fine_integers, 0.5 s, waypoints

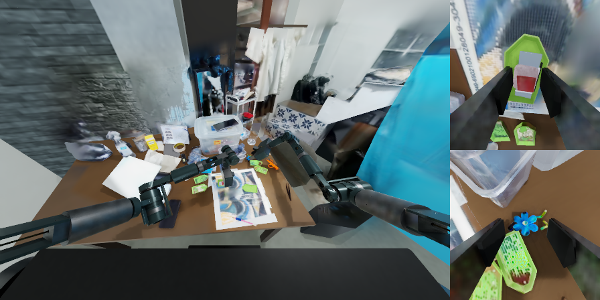R 729 -200 48, 24 52 -82, 90 -43 -1, 52. L 530 -4 24, 1 1 -100, -97 -22 -1, 33. Base. Camera 108 2 721, 71 0 -70, 0 -100 0
72876,-19967,4822,-23034,-14479,-7102,5250,52960,-407,2358,-24484,19505,-36,3298,0,0,0

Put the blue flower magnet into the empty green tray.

73414,-18503,2773,-23020,-14511,-7066,5264,52932,-382,4531,-24468,19509,6,3234,-1,0,-1
